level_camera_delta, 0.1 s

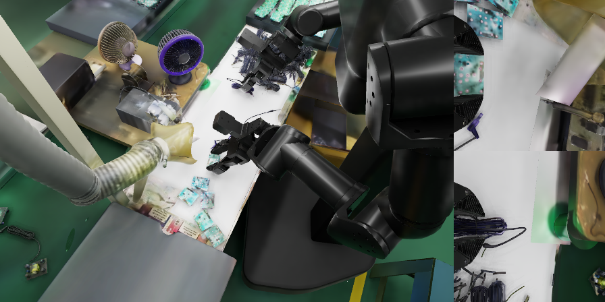R 65 812 802, -46 87 17, 35 0 94, 26. L -43 815 479, -63 77 12, 19 0 98, 52. Camera 849, 0 85 53, 100 0 0

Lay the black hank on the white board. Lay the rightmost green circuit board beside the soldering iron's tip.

R503476498501500501485 L511481505501500500487
